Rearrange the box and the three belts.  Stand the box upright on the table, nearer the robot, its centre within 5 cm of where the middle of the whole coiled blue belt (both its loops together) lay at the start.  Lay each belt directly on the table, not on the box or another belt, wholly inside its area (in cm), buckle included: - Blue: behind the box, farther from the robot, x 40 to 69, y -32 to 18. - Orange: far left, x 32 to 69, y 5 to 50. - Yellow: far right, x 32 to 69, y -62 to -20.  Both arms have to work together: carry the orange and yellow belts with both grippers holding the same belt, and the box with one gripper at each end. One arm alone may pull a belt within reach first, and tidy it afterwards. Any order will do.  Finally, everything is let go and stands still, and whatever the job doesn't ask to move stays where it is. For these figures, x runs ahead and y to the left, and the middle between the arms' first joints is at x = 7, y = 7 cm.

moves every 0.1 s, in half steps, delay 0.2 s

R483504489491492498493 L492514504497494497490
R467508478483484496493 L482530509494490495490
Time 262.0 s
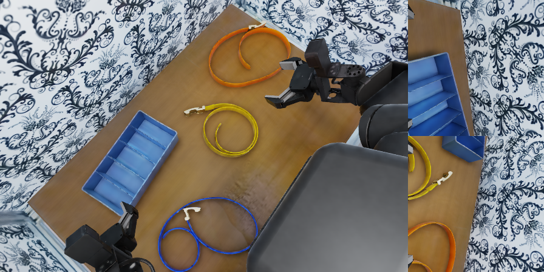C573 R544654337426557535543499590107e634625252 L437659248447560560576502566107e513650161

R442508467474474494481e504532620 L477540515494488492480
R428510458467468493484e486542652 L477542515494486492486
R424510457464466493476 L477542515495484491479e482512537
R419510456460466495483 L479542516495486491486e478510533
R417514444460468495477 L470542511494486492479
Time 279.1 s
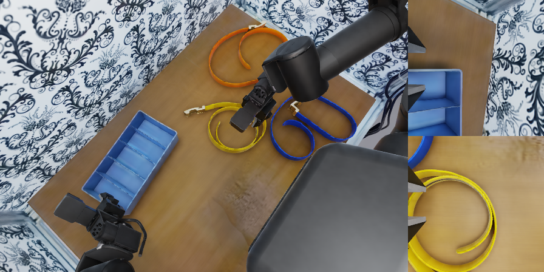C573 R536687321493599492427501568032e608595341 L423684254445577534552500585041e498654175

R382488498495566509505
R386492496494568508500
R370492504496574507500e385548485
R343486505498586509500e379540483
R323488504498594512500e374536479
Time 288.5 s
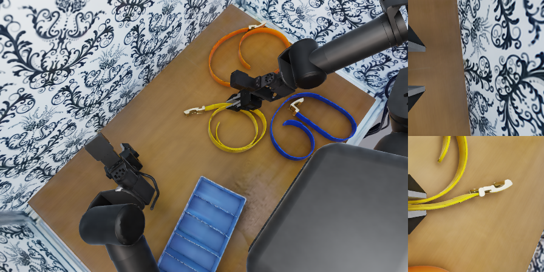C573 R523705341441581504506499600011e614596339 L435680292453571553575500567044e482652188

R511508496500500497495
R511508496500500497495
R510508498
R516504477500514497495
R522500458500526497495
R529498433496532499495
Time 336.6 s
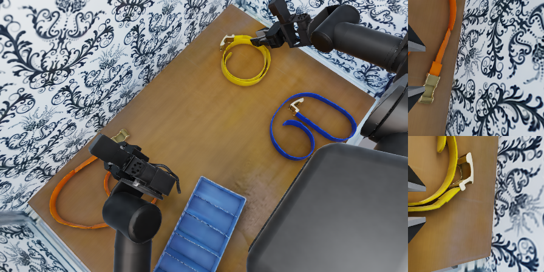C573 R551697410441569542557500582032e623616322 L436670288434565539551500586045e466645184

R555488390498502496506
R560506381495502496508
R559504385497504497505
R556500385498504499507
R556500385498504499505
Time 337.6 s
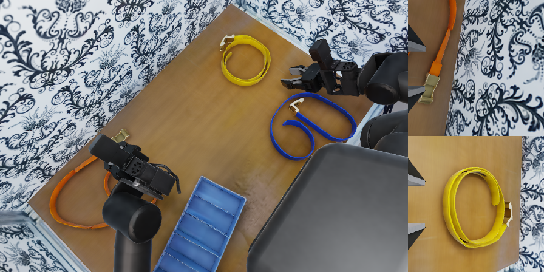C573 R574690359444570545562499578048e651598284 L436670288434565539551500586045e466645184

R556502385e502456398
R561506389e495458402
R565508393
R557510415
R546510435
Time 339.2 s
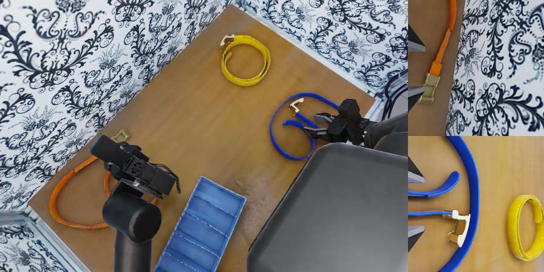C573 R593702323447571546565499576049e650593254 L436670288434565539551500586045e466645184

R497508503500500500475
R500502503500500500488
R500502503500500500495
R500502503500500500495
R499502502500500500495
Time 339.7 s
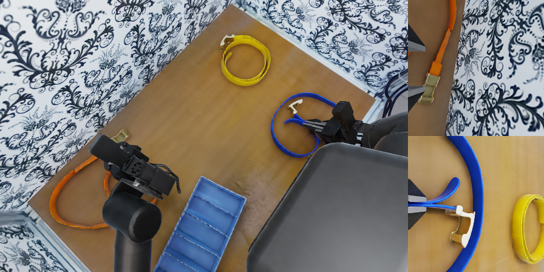C573 R592706323447571546565499576006e649597255 L436670288434565539551500586045e466645184

R492478506
R484452510
R472414518
R465392523
R457380527503494503495
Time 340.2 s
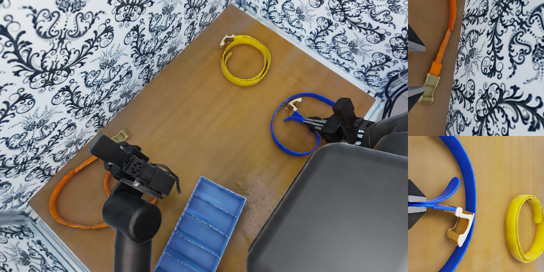C573 R590700324447571546566500575006e650593255 L436670288434565539551500586045e466645184

R454382527503492503495
R452384530505490504495
R448386532507488504495
R446388533508484506495
R442390535508482506495
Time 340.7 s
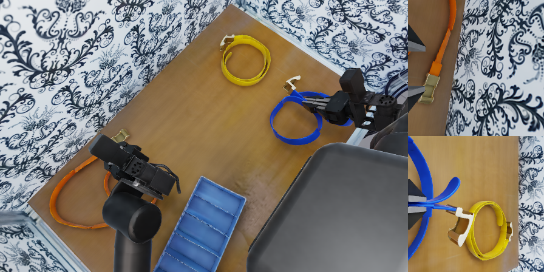C573 R579672331443569545563501578006e652576257 L436670288434565539551500586045e466645184

R440392538509482508495
R435392537508480509495
R428400539505482509495
R422406541502484510495e509510562
R405422543497488513495e508530590
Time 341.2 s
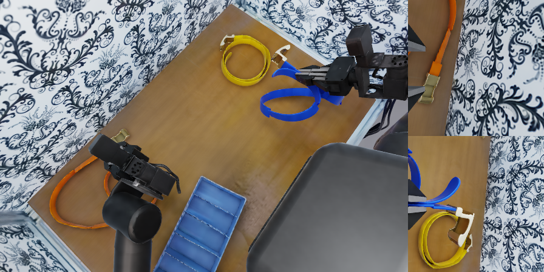C573 R564645339432562539552502586006e652568264 L436670288434565539551500586045e466645184

R392430546496490517495
R383452544492494519495
R381466544488498518495
R379476540486500520495
R380478538488500521495e451548625
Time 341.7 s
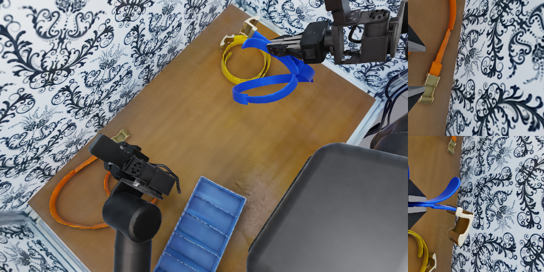C573 R539630349422555531545515588006e652574289 L436670288434565539551500586045e466645184

R403486529490500518495e453542594
R423486524494500516495
R460490514497500510495
R485496503
R496496502
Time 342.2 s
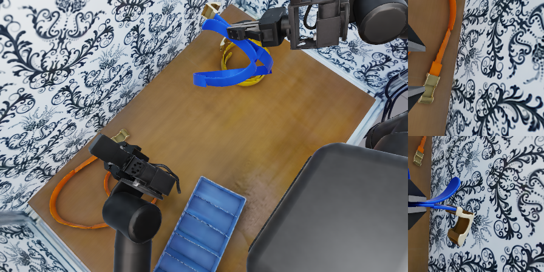C573 R516627357415546527543530585006e642582314 L436670288434565539551500586045e466645184

R497494500
R497494500
R497494500
R497496500
R497496500
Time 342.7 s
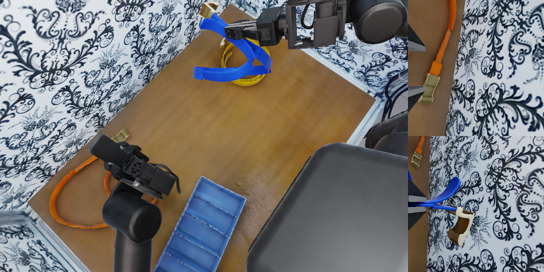C573 R515627357415545527543531585006e642582316 L436670288434565539551500586045e466645184

hold
hold
hold
hold
R475504495504494495495
R452508489509486492495
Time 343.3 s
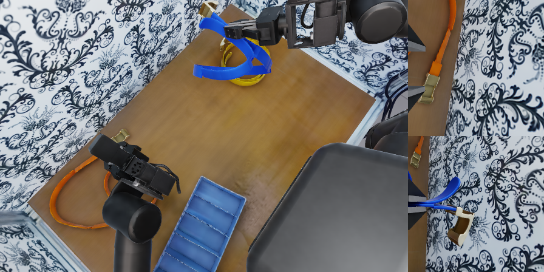C573 R515627357415545526542531585006e640582317 L436670288434565539551500586045e466645184

R416514479516474493495
R396518479520468491495
R385522472522466492495
R384522474524468496495
R387534474521470499495
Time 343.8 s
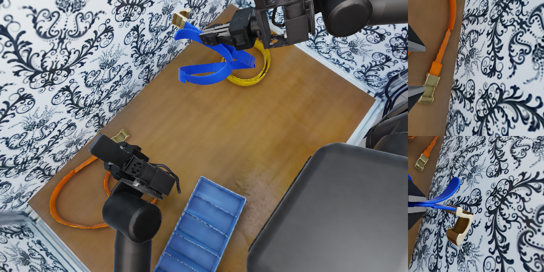C573 R497629354413547516527517595006e627582331 L436670288434565539551500586045e466645184

R392550473518470500495
R423586480512482495495
R449612489506492492495e409512528
R485632493501504486495e428514518
R508634496499512479495
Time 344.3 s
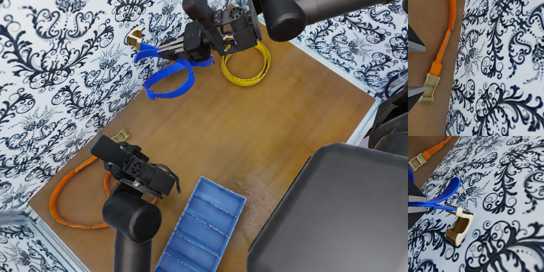C573 R472637348411545505505500600006e603582346 L436670288434565539551500586045e466645184

R524614486496520468495
R533604476493526458495
R526566472494520466495
R520544475493514474495
R513522487497506485495
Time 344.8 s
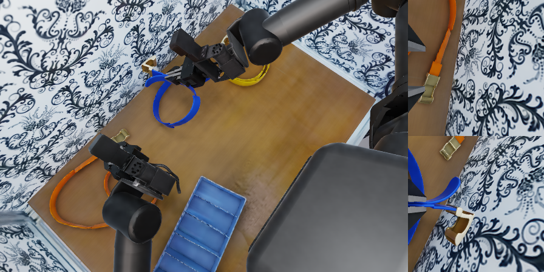C573 R474667346426566516521500598006e588585349 L436670288434565539551500586045e466645184

R502504494
hold
hold
hold
R507514495498506490495
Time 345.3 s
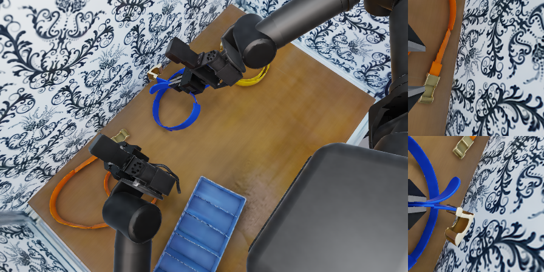C573 R476671344433572517525500597006e584585349 L436670288434565539551500586045e466645184

R510524490496512483495
R515540482492520472495
R522554477488526464495
R520578473486526467495
R518598478486526473495
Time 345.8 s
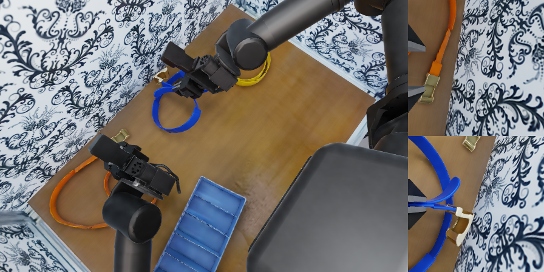C573 R479677341447582521536499593006e578586349 L436670288434565539551500586045e466645184

R507608495498520496495
R492604509512514520495
R499586507512508523495
R504566501512504517495e492550485
R499540504510502516495e490534487
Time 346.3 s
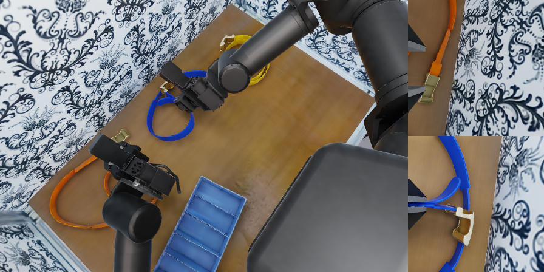C573 R478698341453583529552500585006e568597347 L436670288434565539551500586045e466645184

R502534504508502512495
R506524502
R507514498
R507508498
R507508498
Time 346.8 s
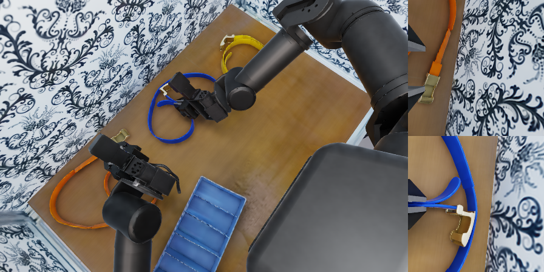C573 R476704342444575536554500584006e566605344 L436670288434565539551500586045e466645184

R507508498
R507508498
R507508498
R507506498
R506504499
R504504498
R504504498
R503502500
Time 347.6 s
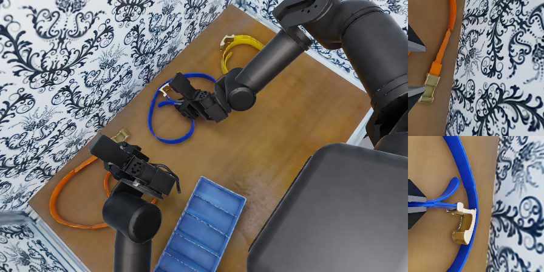C573 R477705342445575536554500584006e566605344 L436670288434565539551500586045e466645184

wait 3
R501500498500500500527
R501498498500500500527
R496470502500500500521
R492446504502500501506
R493410505
R502392501
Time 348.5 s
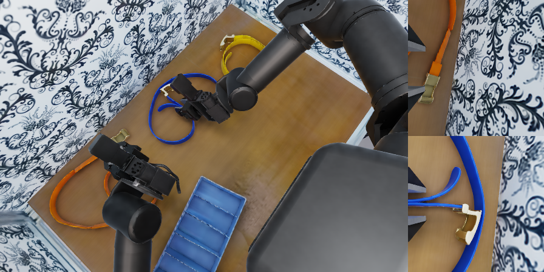C573 R479705341447577535554499584030e567605344 L436670288434565539551500586045e466645184

R533394501502500510500
R561410499505500512500
R593442494505500509507
R599454491505500509507
R606464494504502508508
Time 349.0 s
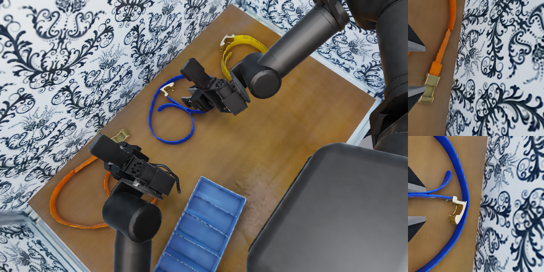C573 R489683341443573537554499584031e585593347 L436670288434565539551500586045e466645184

R604466493504502511505
R604468493505502509506
R604470490504502508500
R584478492502502507500
R563484495503502505500
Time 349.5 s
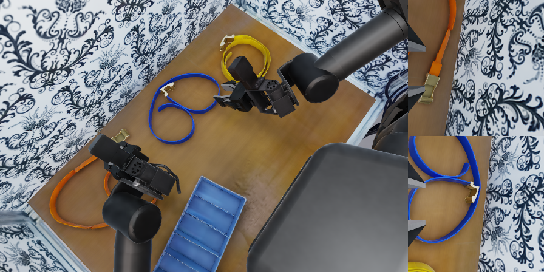C573 R516675339437567540553499585041e614588340 L436670288434565539551500586045e466645184

R530490499
R510496500e520502483
R497494500e509504492
R492490504
R491490505
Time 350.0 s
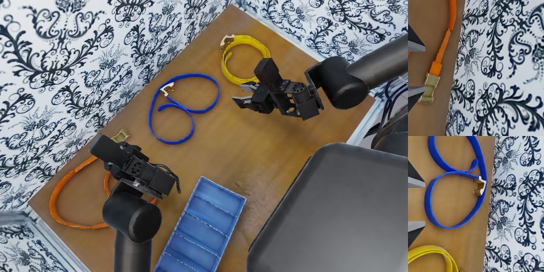C573 R527673337437565541554499584043e629586330 L436670288434565539551500586045e466645184

R492492504
R496496502
R497496500
hold
hold
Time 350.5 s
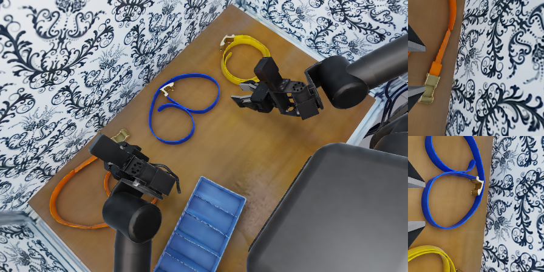C573 R526672338436564542554499584043e630586329 L436670288434565539551500586045e466645184

hold
hold
hold
hold
hold
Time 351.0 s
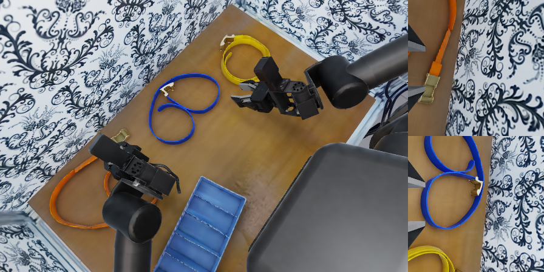C573 R526672338436564542554499584043e630586329 L436670288434565539551500586045e466645184

hold
hold
hold
hold
hold
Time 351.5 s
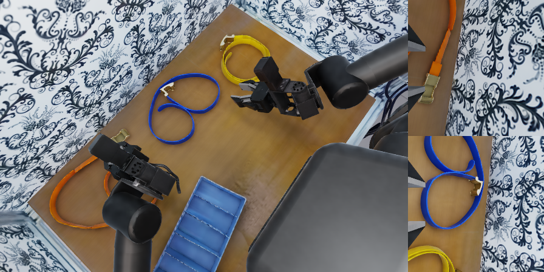C573 R526672338436564542554499584043e630586329 L436670288434565539551500586045e466645184

hold
hold
hold
hold
hold
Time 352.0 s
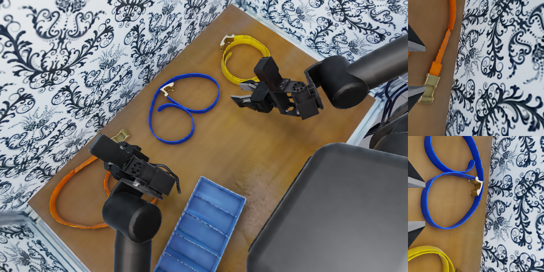C573 R526672338436564542554499584043e630586329 L436670288434565539551500586045e466645184

done
